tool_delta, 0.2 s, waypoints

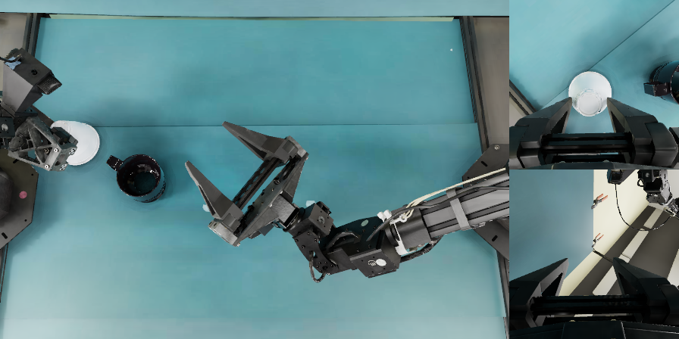R -46 527 177, -74 -34 58, -62 0 -79, 63. L -317 709 268, 27 90 34, 79 0 -61, 48. Camera 783, 1 96 27, 100 -1 0

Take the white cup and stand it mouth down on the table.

R500500500500500500501 L497499503501498499497
